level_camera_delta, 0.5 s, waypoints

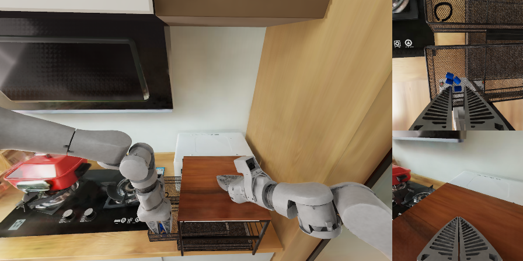R 94 468 437, -42 55 72, 86 -1 51, 0. L -114 611 314, 11 99 -3, 99 -11 1, 26. Base. Camera 747, 0 50 87, 100 -1 0

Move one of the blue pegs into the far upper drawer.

L500509497500500500502 B500500500
